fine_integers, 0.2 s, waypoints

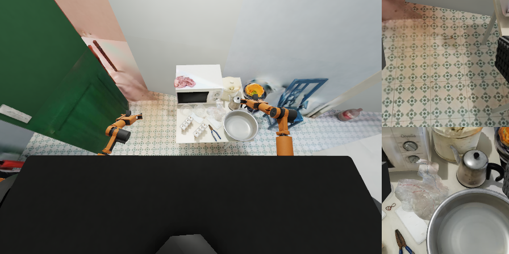R 616 -389 516, 74 1 -67, 0 -100 -2, 73. L 538 397 449, 71 1 -70, -1 -100 -3, 73. Base. Camera 59 -2 1257, 42 0 -91, 0 -100 0
61602,-38874,51615,-28547,215,-12628,7260,53807,39731,44928,-28764,360,-12023,7260,0,0,0

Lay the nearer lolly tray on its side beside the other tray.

61608,-38872,51636,-28530,209,-12643,7260,53809,39728,44935,-28764,357,-12029,7260,801,273,194
